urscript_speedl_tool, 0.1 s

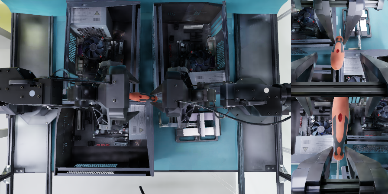R 35 519 20, -71 71 -1, 0 1 100, 19. L -19 471 21, 71 71 0, 1 -1 -100, 70. Camera 830, 2 100 5, 100 -2 0

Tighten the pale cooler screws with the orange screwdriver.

speedl(in_tool([0.000, 0.000, 0.000, 0.00, 0.00, 0.00]), a=5) # right
rq_move(255) # right
speedl(in_tool([-0.014, -0.004, 0.025, -0.06, -0.03, 0.00]), a=5) # left
rq_move(64) # left
